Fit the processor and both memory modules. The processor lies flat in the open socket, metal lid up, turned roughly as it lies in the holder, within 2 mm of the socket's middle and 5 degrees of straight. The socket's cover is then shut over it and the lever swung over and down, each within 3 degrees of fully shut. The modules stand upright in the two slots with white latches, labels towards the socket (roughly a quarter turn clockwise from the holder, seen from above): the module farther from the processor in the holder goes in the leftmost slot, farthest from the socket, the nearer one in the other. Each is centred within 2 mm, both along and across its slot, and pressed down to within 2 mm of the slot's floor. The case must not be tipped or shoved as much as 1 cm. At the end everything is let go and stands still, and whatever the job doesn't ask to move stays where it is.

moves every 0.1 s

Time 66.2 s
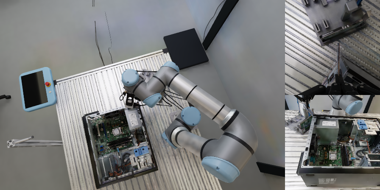C575 R482757314498600499574501433001

R470500429499518501499
R470500429499518500499
R470500429500518501499
R470500429500519501499
R470501429500518501499
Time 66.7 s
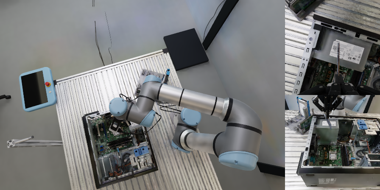C575 R470757285497600499554501416001

R470501430499518500499
R472514434499517500499
R474526437499517501499
R482550456500512501499
R489564472500507500499
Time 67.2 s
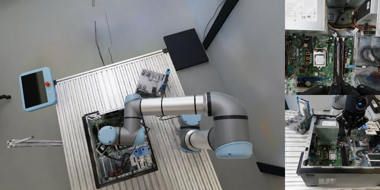C575 R458768256495600499530500405001

R497570491
R499565496
R501553500
R501545500
R501531500
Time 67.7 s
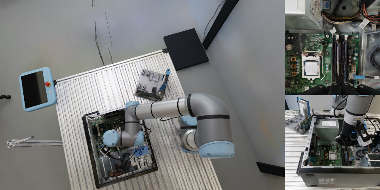C575 R457792254496600499529500404001

R501524500
R501515500
R501513499
R501507499
R500504500
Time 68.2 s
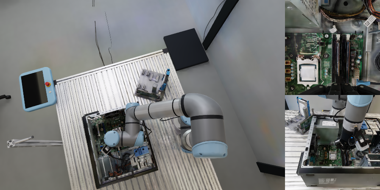C575 R457799254496600499529500404001

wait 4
R501502499
R501504499
R501505499
R501505500
R501504500
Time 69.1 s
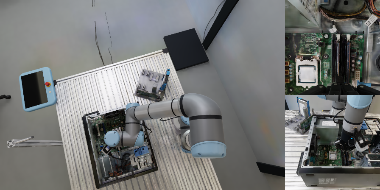C575 R457801254496600499529500404001

R501503500
R501503500
R502502501
R502502501
R502502501
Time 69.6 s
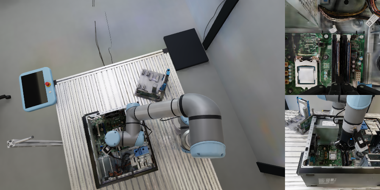C575 R457802254495600499529500404001

R502502500
R502502500
R502503500500501498499
R502503500
R500502500501500497499
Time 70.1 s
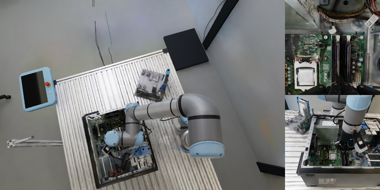C575 R458802254497600499528500404001

hold
R500502500501500497499
hold
R499502500
hold
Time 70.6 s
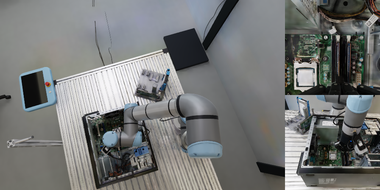C575 R457803254500600499528500404001

R499502500
hold
hold
R500500500
R500500500
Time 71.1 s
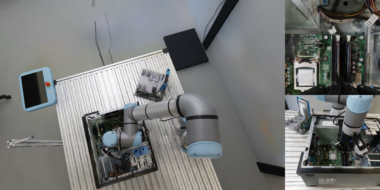C575 R457803254500600499528499404001

hold
hold
hold
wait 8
R500500500500500500514
R500500500500500500506
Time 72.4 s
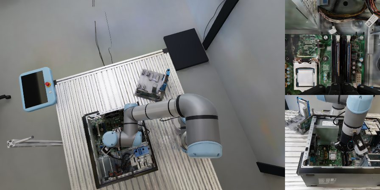C575 R457803254500600499528499404007

R500500500500500500505
R500500500500500500494
hold
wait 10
R500494500
R500487500
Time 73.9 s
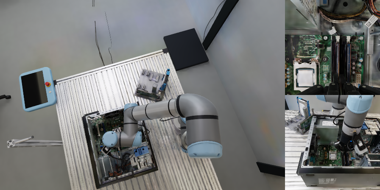C575 R458802254500600499528499404007

R499474500
R499467500
R499456500
R499451500
R499447500500500501540
